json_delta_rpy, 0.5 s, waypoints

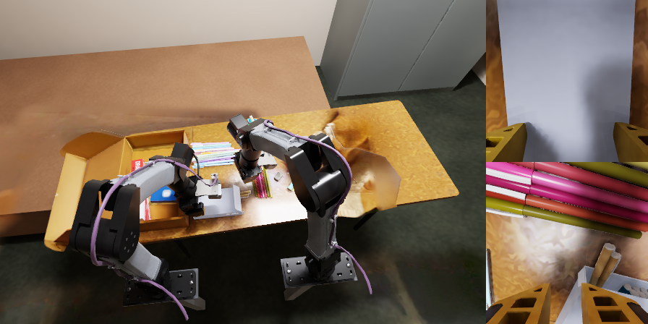R 315 -45 64, 2 15 -99, -96 -28 -6, 18. L 244 105 42, -2 -31 -95, -100 1 1, 60. Camera -128 -14 854, 53 -3 -85, -10 -99 -2

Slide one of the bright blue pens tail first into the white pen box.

{"right": {"position": {"x": 55.6, "y": -50.1, "z": 3.0}, "rotation": {"roll": -8.0, "pitch": -1.7, "yaw": 38.7}}, "left": {"position": {"x": -1.5, "y": 1.9, "z": -4.0}, "rotation": {"roll": 0.4, "pitch": -0.4, "yaw": 0.3}}}
